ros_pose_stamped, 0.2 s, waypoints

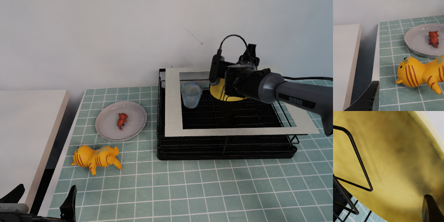R 544 -209 192, 79 -43 -42, 40 -14 90, 23. L 177 307 159, 95 5 -31, 0 -99 -13, 100. Camera 19 34 577, 67 3 -74, 0 -100 -4
right_pose: {position: {x: 0.5436, y: -0.2095, z: 0.1924}, orientation: {x: 0.711, y: 0.454, z: 0.258, w: 0.471}}
right_gripper: {position: 0.0234}
left_pose: {position: {x: 0.1766, y: 0.3068, z: 0.1586}, orientation: {x: -0.809, y: 0.038, z: -0.584, w: 0.056}}
left_gripper: {position: 0.0996}

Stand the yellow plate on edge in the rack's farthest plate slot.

right_pose: {position: {x: 0.5542, y: -0.2115, z: 0.1944}, orientation: {x: 0.716, y: 0.447, z: 0.263, w: 0.467}}
right_gripper: {position: 0.0204}
left_pose: {position: {x: 0.1766, y: 0.3067, z: 0.1588}, orientation: {x: -0.809, y: 0.037, z: -0.584, w: 0.055}}
